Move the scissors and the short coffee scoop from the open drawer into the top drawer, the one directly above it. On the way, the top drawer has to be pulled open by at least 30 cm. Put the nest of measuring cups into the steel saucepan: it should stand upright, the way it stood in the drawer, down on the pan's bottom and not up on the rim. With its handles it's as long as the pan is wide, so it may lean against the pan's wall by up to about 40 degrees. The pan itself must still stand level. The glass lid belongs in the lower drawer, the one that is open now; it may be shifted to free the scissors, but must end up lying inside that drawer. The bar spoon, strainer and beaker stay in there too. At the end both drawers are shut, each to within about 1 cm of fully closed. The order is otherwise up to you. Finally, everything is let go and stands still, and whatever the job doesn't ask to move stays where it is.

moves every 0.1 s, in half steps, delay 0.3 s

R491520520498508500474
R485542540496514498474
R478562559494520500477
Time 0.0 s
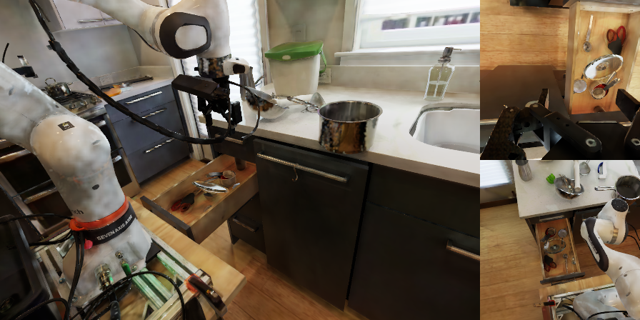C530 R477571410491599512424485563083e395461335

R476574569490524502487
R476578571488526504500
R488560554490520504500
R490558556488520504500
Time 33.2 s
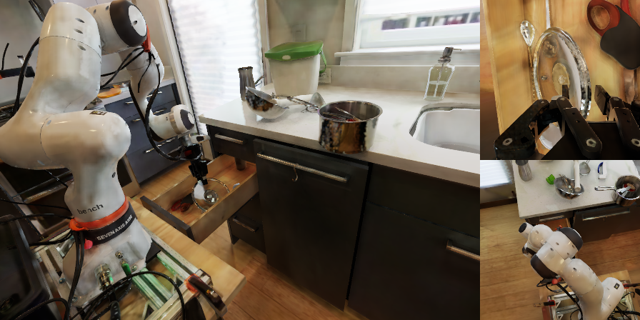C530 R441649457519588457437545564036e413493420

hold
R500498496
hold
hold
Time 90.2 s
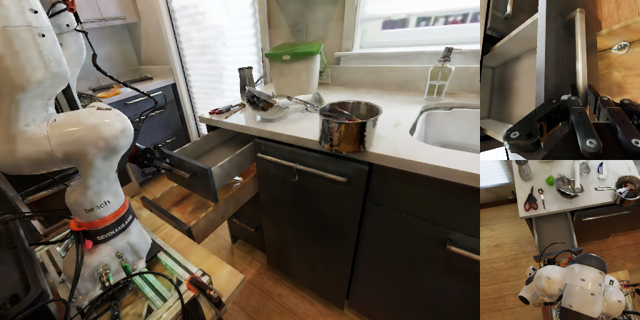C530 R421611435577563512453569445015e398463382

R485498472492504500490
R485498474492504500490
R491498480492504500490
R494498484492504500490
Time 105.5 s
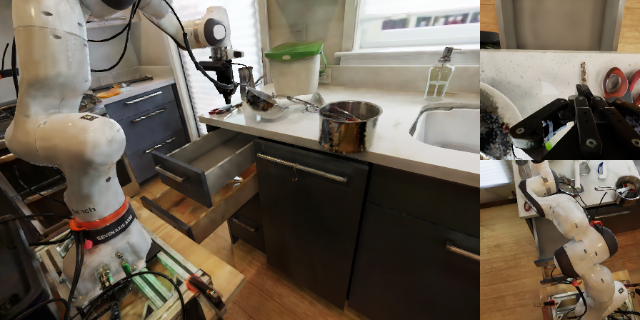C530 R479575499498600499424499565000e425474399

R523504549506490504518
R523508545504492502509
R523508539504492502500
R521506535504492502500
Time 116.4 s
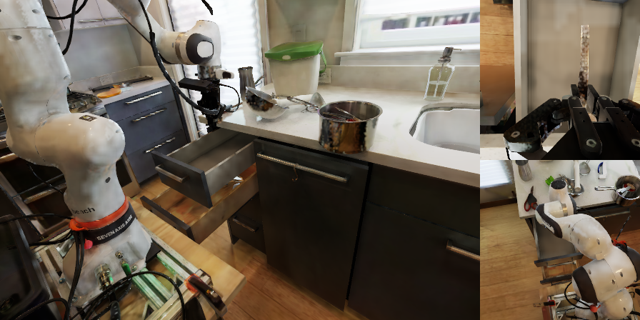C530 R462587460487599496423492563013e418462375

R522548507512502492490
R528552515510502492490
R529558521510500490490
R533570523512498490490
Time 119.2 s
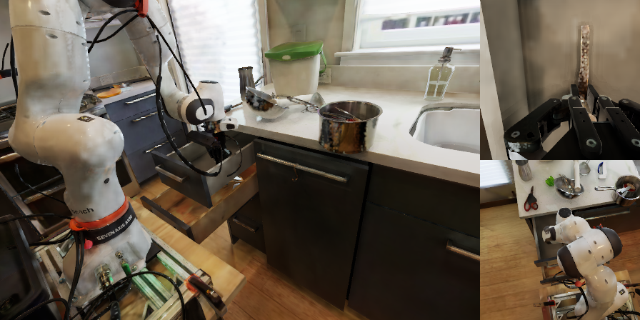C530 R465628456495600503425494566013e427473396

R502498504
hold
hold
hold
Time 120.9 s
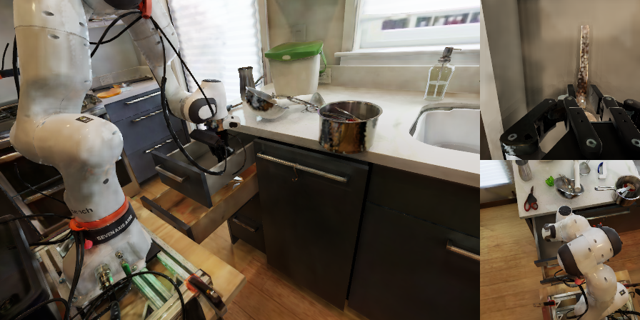C530 R466628458495600505425493565022e428473396

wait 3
R498470500
R498442502
R496402502
R494370498
R492352508496506502500
R491344518494512502500
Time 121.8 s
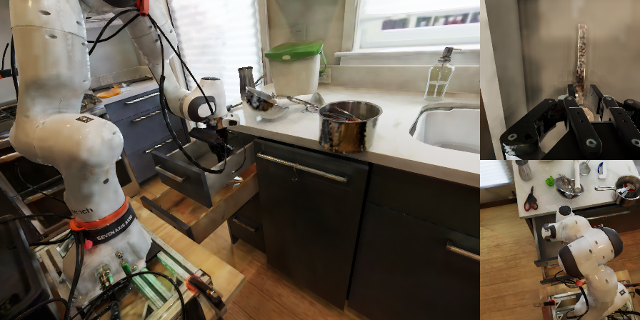C530 R466621460496600507424492565022e425470391

R491350534492518502500
R494360550490522502500
R502372570488526502500
R509384582486528502500
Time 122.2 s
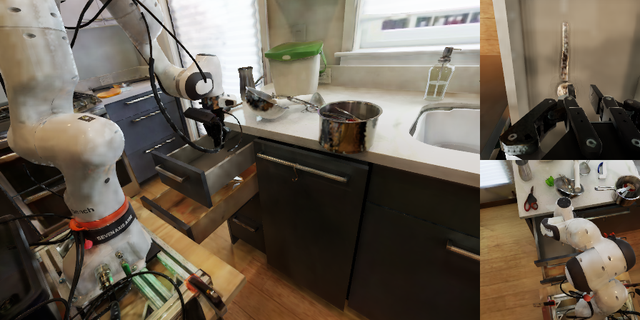C530 R465602463494600507426491567022e421464382

R519414591484528500500
R527440593484526498500
R531462595484524496500
R537488599484522494500
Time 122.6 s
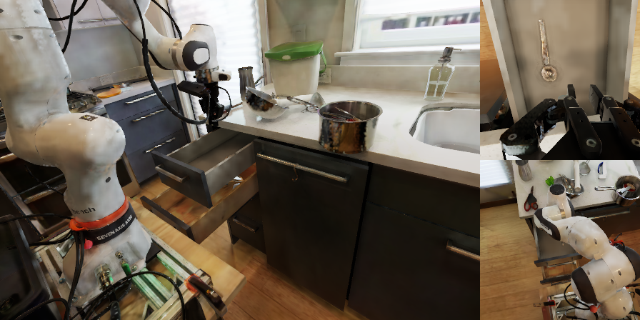C530 R463582474493600507434490575022e418462377

R539504605484522492500
R541512607484520490500
R543518609486520492500
R543518611486520492500
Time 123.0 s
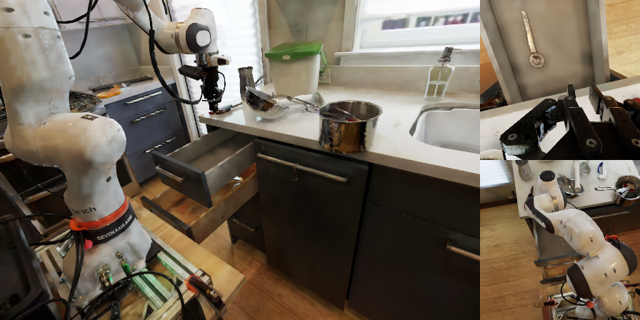C530 R465575486494600505442492581022e419465383

R545520609488522492500
R545518607488522492500
R543520599490520494500
R539518589490518494500
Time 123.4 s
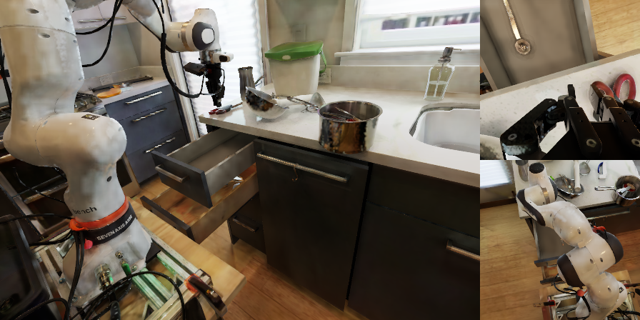C530 R468575501497600504448495586022e422471395

R536518577490516496500
R528516559490514496500
R524514551492512496500
R523514543492512496500
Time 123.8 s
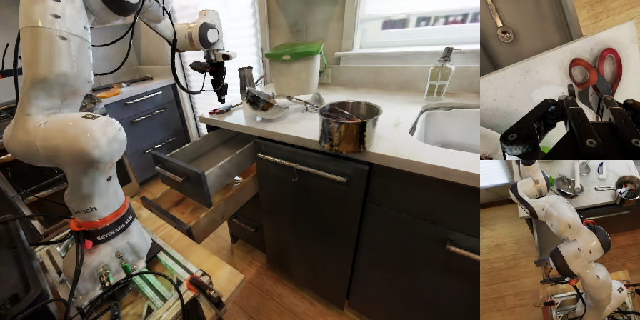C530 R471576514498600503455496589022e425479405

R521512537492510498500
R519514531492510498500
R519514529492510498500
R519514527492510498500
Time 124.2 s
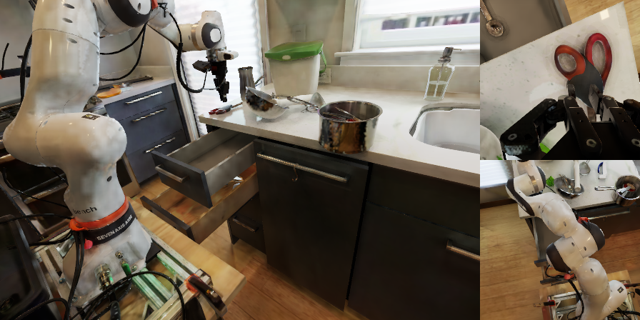C530 R473576519499600503457497590022e426483410

R519514527492510498500
R519514523492508498500
R517514517492508498500
R516514510494508498500
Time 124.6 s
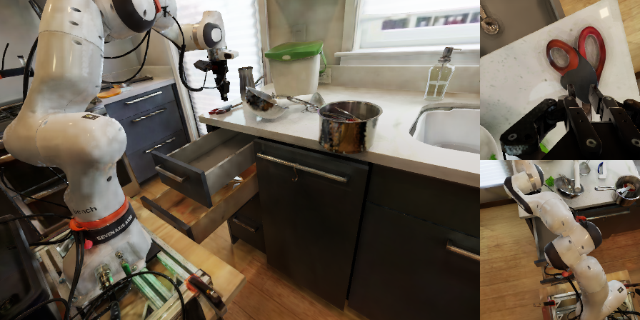C530 R473576522499600503459497591022e426486412

R516514506494508498500
R514512504494506498500
R514512504494506498500
R514510506494506498500
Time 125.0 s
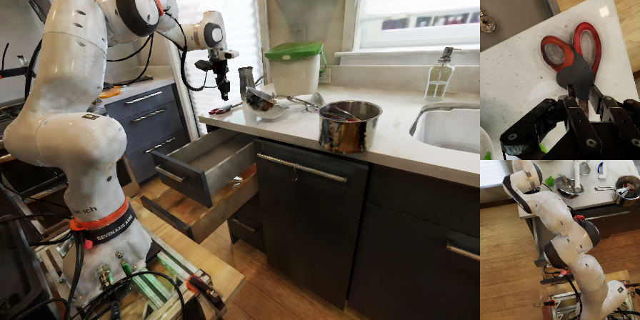C530 R474577523499600502459498591022e427488414

R514504508
R510496508
R506492504
R502492502
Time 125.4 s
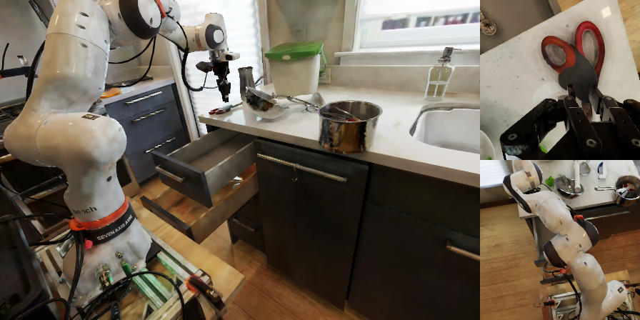C530 R475579523499600499462500593022e428490415

R500494498
R498498496
R498500496
R498500496
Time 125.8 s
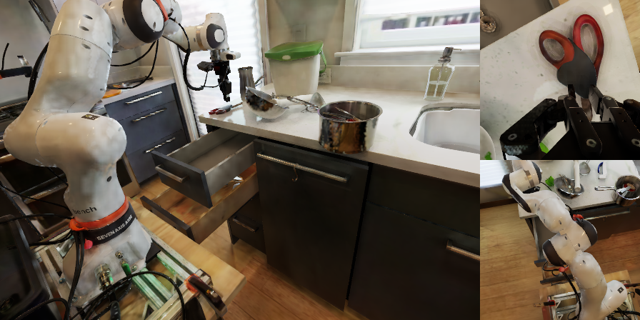C530 R476578524500600499462501593022e428492416

R498500496
R498500496
R498500496
R498500496
R498500496
R498500496
R498502496
R498500496
R498500496
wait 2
R498496500
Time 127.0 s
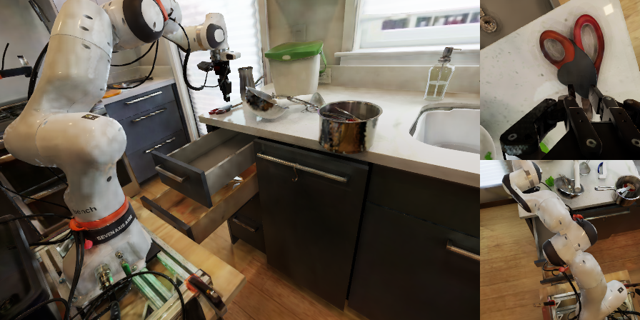C530 R476579524500600499462501593022e428492416

hold
hold
hold
hold
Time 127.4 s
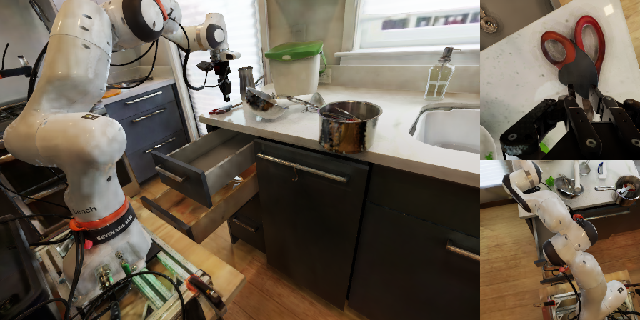C530 R476578523500600499462501593022e428491416

hold
hold
R498522504502498500540
R498540504502496500540
R498542504502496500540
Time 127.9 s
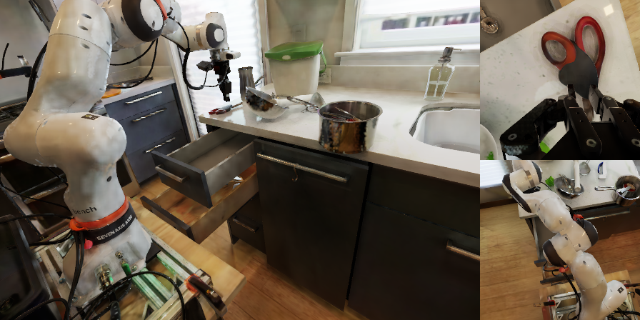C530 R475578523500600499462501593024e428491416

R498546504502496500540
R500542506502496500537
R502542508502498500528
R504534508500498500519
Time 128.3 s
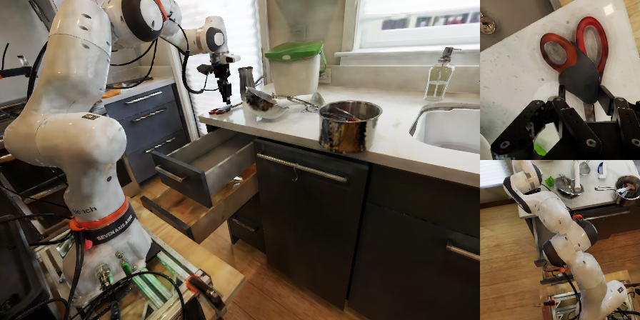C530 R475583523500600499462501593058e428491416

R504530510500498500510
R504528512
R506528512
R506524512
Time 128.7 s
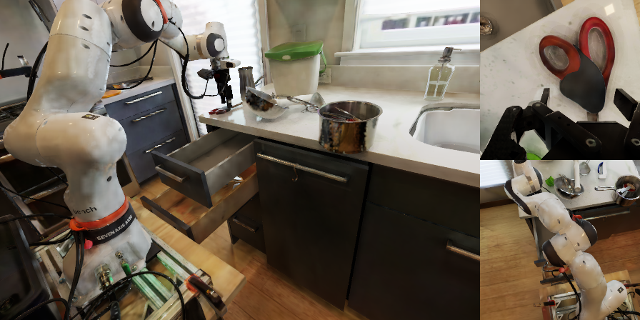C530 R474587522500600499462501593082e428492416

R506526512
R504526512
R504524510
R504520510
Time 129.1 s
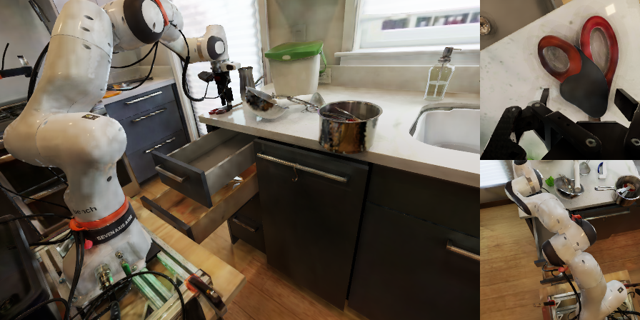C530 R474589522500600499462501593082e428492417

R504516510
R504512512
R504510512
R504508510
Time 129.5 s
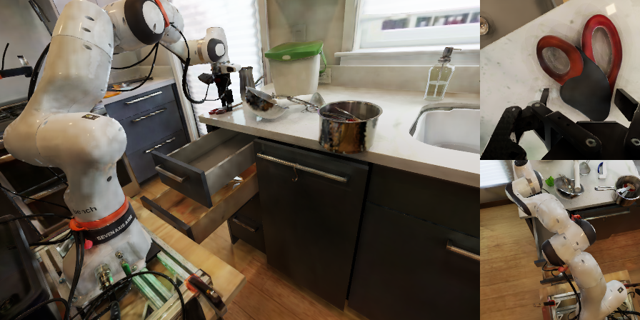C530 R474591522501600499462501593082e428493417

R504506510
R504502508
R504500508
R504498506
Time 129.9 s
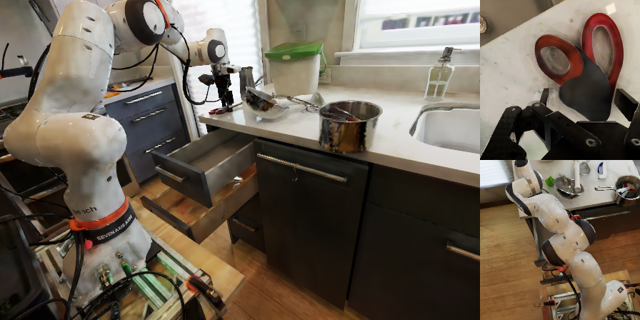C530 R475592523501600499462501592082e428493417

R502498504
hold
hold
hold
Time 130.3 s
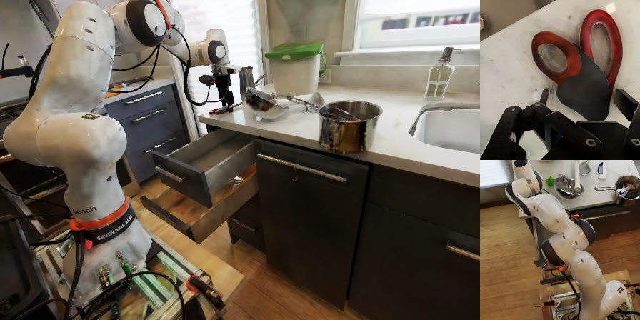C530 R475592524501600500461501592082e428494418

hold
R496498498
R496498498
R498498498
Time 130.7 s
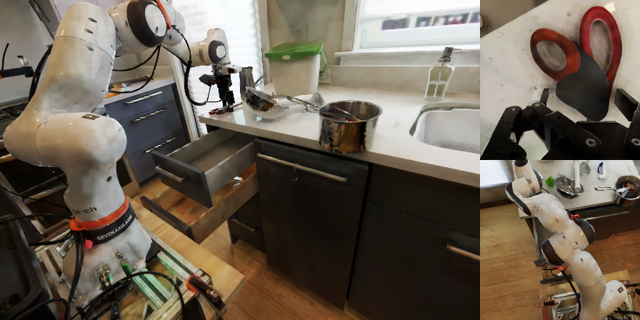C530 R475592524501600500461500592082e428494418

hold
hold
hold
hold
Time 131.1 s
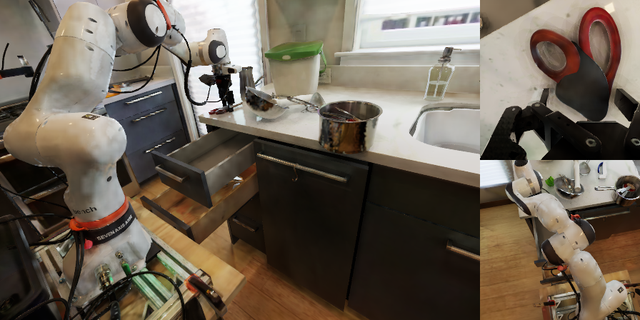C530 R475592524501600500461501592082e428494418

hold
R500500500500500500460
R500500500500500500460
R500500500500500500460
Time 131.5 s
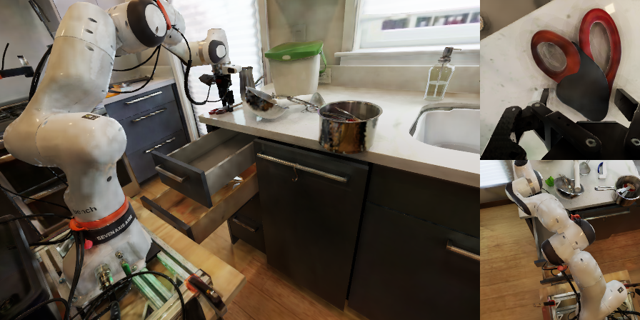C530 R475592524500600499461501592080e428494418

R500502500500500500460
R500502500500500500460
R500502500500500500460
hold
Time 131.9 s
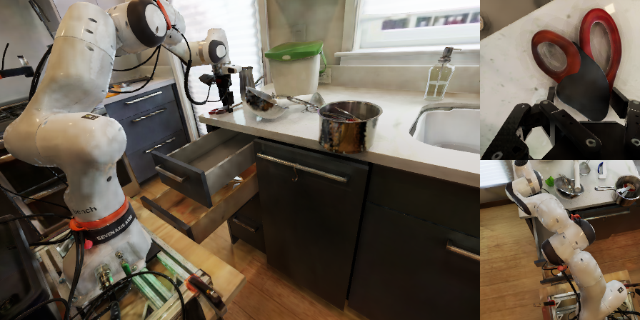C530 R475592524500600499461501592068e428494418

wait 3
R498470498
R496440496
R483410471
R470386445
R457404417
R445434394498498500490
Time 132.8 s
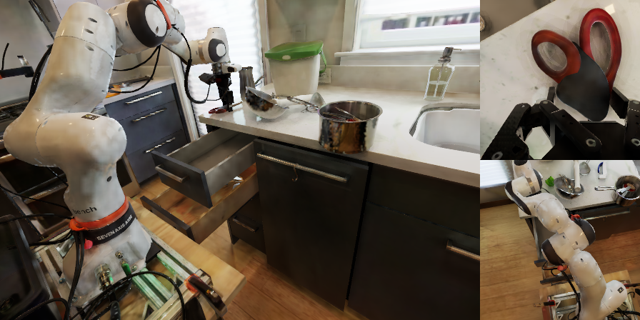C530 R475589524500600499461501592068e428492416

R440466378
R451488394
R455496397498498496490
R455496395498498496490
